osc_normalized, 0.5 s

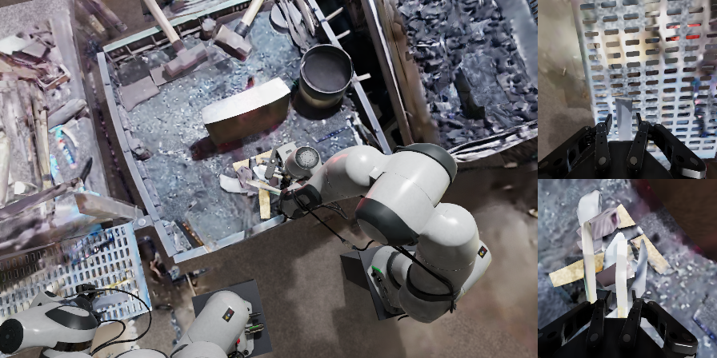R 417 -32 63, 7 12 -99, 84 -54 0, 44. L 142 656 239, 0 -2 -100, 100 0 0, 54. Camera 198 92 1304, 18 -5 -98, -25 -97 0

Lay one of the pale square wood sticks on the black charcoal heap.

[-0.002, -0.002, 0.001, 0.000, 0.000, 0.000, 0.99, 0.000, 0.000, 0.000, 0.000, 0.000, 0.000, -0.19]
